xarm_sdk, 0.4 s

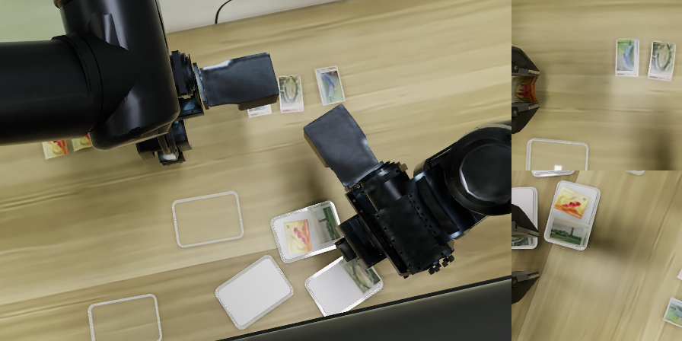R 209 -119 44, 1 1 -100, 35 -94 0, 38. L 370 88 49, -1 -1 -100, -100 -2 1, 29. Camera 158 25 897, 18 -4 -98, -20 -98 0
right.set_servo_cartesian([208.6, -118.8, 44.4, -179.9, -0.6, 20.5])
right.set_gripper_position(304)
left.set_servo_cartesian([369.7, 87.7, 48.8, 179.2, -0.4, -88.9])
left.set_gripper_position(234)

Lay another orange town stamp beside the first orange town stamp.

right.set_servo_cartesian([187.9, -108.1, 41.0, -179.8, -0.2, 24.9])
right.set_gripper_position(300)
left.set_servo_cartesian([408.1, 98.1, 23.8, 179.5, -0.1, -89.5])
left.set_gripper_position(227)
